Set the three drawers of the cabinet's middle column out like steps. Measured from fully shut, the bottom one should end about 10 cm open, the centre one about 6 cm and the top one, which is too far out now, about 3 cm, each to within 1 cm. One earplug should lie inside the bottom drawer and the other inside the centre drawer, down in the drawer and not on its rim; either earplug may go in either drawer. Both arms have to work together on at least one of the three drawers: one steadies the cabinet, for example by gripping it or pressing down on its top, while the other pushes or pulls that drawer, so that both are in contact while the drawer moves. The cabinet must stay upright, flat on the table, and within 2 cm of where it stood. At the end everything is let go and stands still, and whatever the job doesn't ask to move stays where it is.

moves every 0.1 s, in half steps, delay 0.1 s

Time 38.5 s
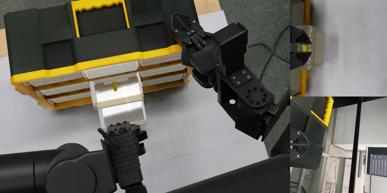C577 R519655328455539580587500549000e606645219 L491704277493595530403501477017e415620238

R501514496 L491502527506502502490
R501514496 L491502520
R501514496 L495502517504502501490
R501514496 L495500515
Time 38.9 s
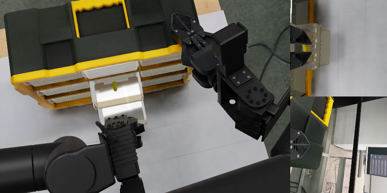C577 R519655328455539580587500549000e606645219 L490705282493594533402501478017e415619239

R501514496 L496500513501502503490
R501514496 L496500513501502503490
R501514496 L498500514e499504496
R501514496 L496500511504502501490e500504494
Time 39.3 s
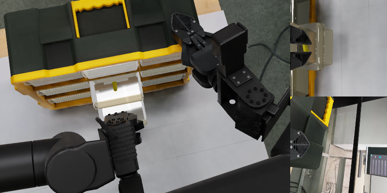C577 R519655328455539580587500549000e606645219 L489705284493594534402500480017e415619240

R501514496 L496502505
R501514496 L496502501
R501514496
R501514496
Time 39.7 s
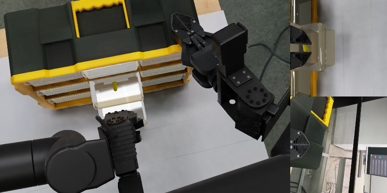C577 R519655328455539580587500549000e606645219 L489705285493593535402500480017e415620239

R501514496
R501514496
R501514496
R501514496
R501514496
R501514496 L498528512
R501514496 L496554520
R501514496 L495558517
R501514496 L498536508
R501514496 L499528508
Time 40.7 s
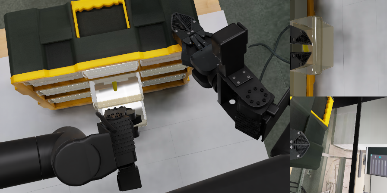C577 R519655328455539580587500549000e606645219 L487715289492593535402500480017e417622240

R501514496 L501530509
R501514496 L499528508
R501514496 L500524506
R501514496 L501518504
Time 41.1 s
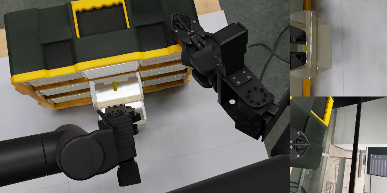C577 R519655328455539580587500549000e606645219 L487720291493593535402500480017e419623241

R501514496 L501516503
R501514496 L501512503
R501514496 L502510501
R501514496 L502510501
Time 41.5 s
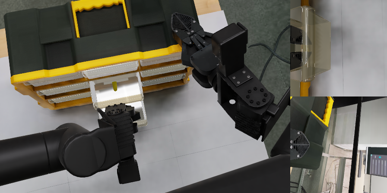C577 R519655328455539580587500549000e606645219 L487722292492593535402500480017e420624241

R501514496 L504510501
R501514496 L503510503
R501514496 L504508501
R501514496 L503504499498500499516
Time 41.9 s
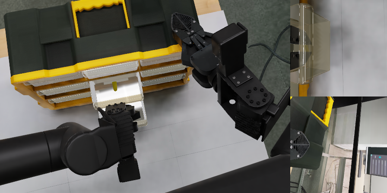C577 R519655328455539580587500549000e606645219 L487724292492593535402500480017e421624241

R501514496 L503502497498500499516
R501514496 L503500499501500498513e501506492
R501514496 L502498501501500498505e501506492
R501514496 L501500498
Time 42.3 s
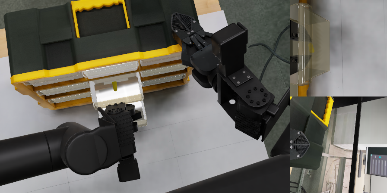C577 R519655328455539580587500549000e606645219 L487725292493593535402500480031e421625241

R501514496
R501514496
R501514496
R501514496
R501514496
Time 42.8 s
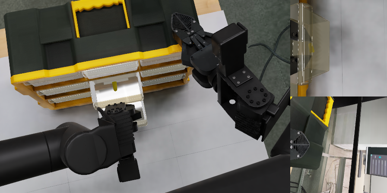C577 R519655328455539580587500549000e606645219 L487724292493593535402500480032e420625240

R501514496
R501514496
R501514496
R501514496
R501514496
R501514496
R501514496 L502464486
R501514496 L507428473
R501514496 L511412472
R501514496 L510412474
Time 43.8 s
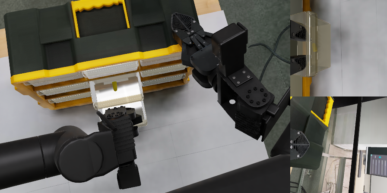C577 R519655328455539580587500549000e606645219 L488713287493593535402500480032e417622238

R501514496 L506434481508494488500
R501514496 L507454490516488478500
R501514496 L501472484516486476500
R501514496 L503474484517486474500e470504430
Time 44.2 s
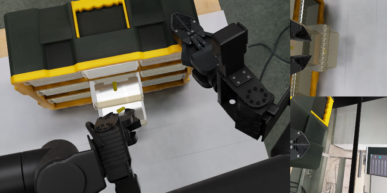C577 R519655328455539580587500549000e606645219 L489702285502590544404514475032e410620230

R501514496 L499476483517486474500e473502426
R501514496 L501478484517484472500
R501514496 L501478484517484474500
R501514496 L500478481515486473500
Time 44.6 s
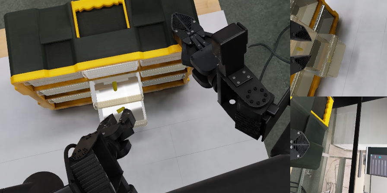C577 R519655328455539580587500549000e606645219 L489696283513581557412537469032e405620217

R501514496 L502478482515486473500
R501514496 L499478483517484474500
R501514496 L501480484517486474500
R501514496 L499482485515486473500
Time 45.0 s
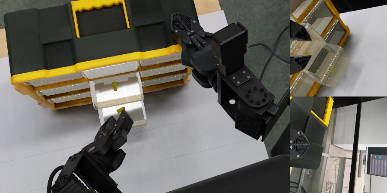C577 R519655328455539580587500549000e606645219 L490690282522568570425558467032e403619207

R501514496 L497482489517486474500
R501514496 L497484491517484474500
R501514496 L496486492514484475500
R501514496 L497484495517486474500
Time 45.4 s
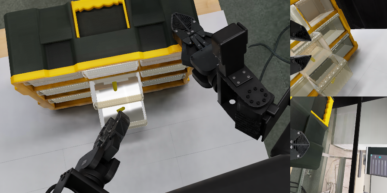C577 R519655328455539580587500549000e606645219 L490684281526553581442576469032e404621200

R501514496 L498480499517486474500e514516469
R501514496 L496478501514486475500e515518471
R501514496 L492470512517484474500
R501514496 L490468518519484474500
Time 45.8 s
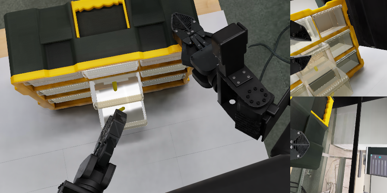C577 R519655328455539580587500549000e606645219 L489678283527536590461589476032e407624196

R501514496 L491468527517484474500
R501514496 L490468532517486474500
R501514496 L488466538519486473500
R501514496 L488466538519484473500
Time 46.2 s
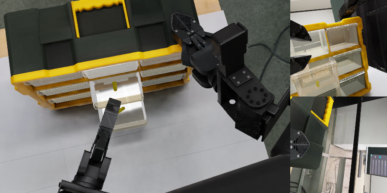C577 R519655328455539580587500549000e606645219 L487671289523518596482597486032e410628195

R501514496 L487466540519484474500
R501514496 L485468539519484474500
R501514496 L489482534511490485500
R501514496 L493496527
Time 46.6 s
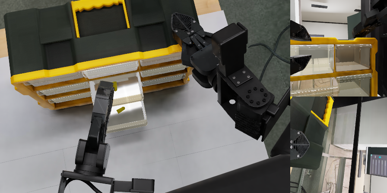C577 R519655328455539580587500549000e606645219 L485664296515503599500600497032e414631195

R501514496 L493502527
R501514496 L495500530
R501514496 L496498520500500500476
R501514496 L498498508500500500476
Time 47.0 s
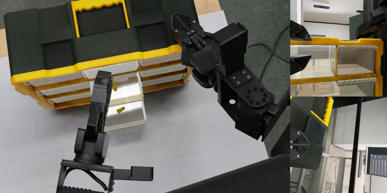C577 R519655328455539580587500549000e606645219 L484664301515503599500600497025e414632197

R501514496 L499502502499500502483
R501514496
R501514496
R501514496
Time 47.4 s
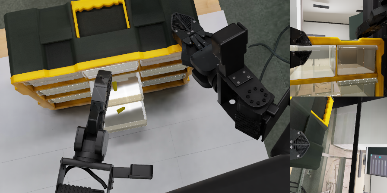C577 R519655328455539580587500549000e606645219 L484665301515504599499600496012e414632197

R501514496 L501498490
R501514496 L504500482
R501514496 L504500480
R501514496 L503500484
R501514496 L502498486
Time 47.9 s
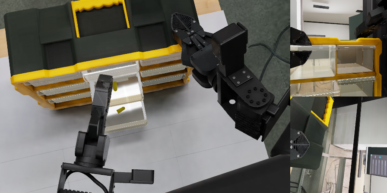C577 R519655328455539580587500549000e606645219 L484665298515504599499600497012e414632196

R501514496 L502498488e503500484
R501514496 L502498488e503500484
R501514496 L501500490
R501514496 L503500490
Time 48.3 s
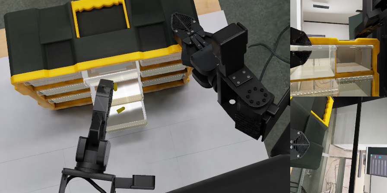C577 R519655328455539580587500549000e606645219 L485665296515504599499600496012e415632194

R501514496 L502498494
R501514496
R501514496
R501514496
R501514496
R501514496
R501514496
R501514496
R510486495496500499514 L500500500501500498514
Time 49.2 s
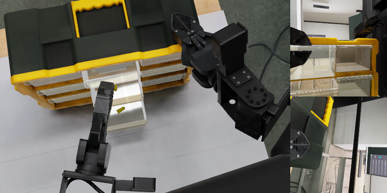C577 R519655328455539580587500549000e606645219 L485665295515504599499600496012e415632194

R521456494496500499509 L500500500501500498514
R519452500500500500507 L500500500500500500511
R529454507506502502527 L501504477497500501508
R541470503504502501526 L504504455498500499505
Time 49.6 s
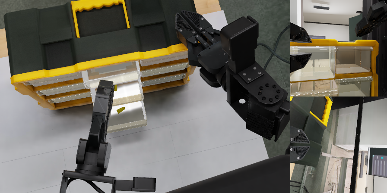C577 R523649327455541579587501550013e606645219 L485664294514503599499600497026e414631192

R549474499502502501540 L485502447498500499519
R547478498500502500534 L467496454498500499517
R540482500501500498524e530484493 L462496463497500501512
R523488501503500499511e525486500 L472496470498500499520
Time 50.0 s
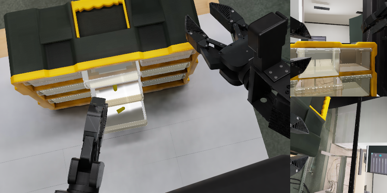C577 R531646326454542579587501550056e609643217 L480662285515503599499600497044e410626188

R510492503 L476498478498500499517
R502494501 L480498483500500500512
R500494500 L483498486
R500494500 L487502488
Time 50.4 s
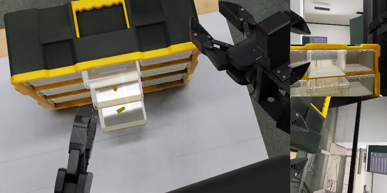C577 R533646326455541579587500549059e612641217 L476661281515503599499600497060e407621185

R500494500e515494507 L490502491
R500496500e516492509 L492500491
L492500493
L492502493
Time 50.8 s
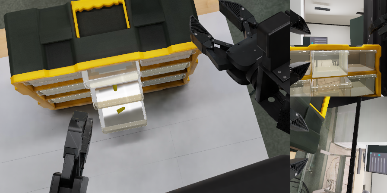C577 R533645326455541579587500549059e613641217 L474661279515503599499600497060e406619184

L492502493
L494502494
L497502497
Re513494506
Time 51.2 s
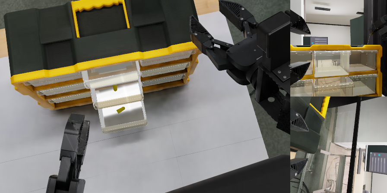C577 R533645326455541579587500549059e614641217 L473661279515503599499600497060e405617184

Re511494506
hold
hold
hold
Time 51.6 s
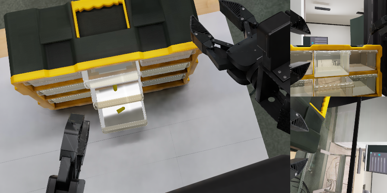C577 R533645326455541580587500549059e615640218 L473661278515503599499600497060e405617184

hold
hold
hold
hold
hold
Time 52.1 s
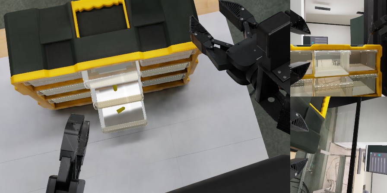C577 R533645326455541579587500549059e615640218 L473661278515503599499600497060e405617184

hold
hold
hold
hold
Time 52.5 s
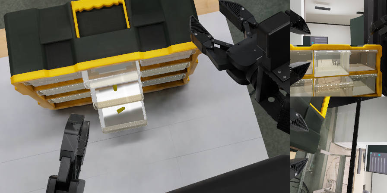C577 R533645326455541579587500549059e615640218 L473661278515503599500600497060e405617184

hold
hold
hold
hold
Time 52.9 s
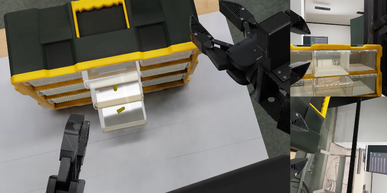C577 R533645326455541579587500549059e615640218 L473661278515503599500600497060e405617184

done
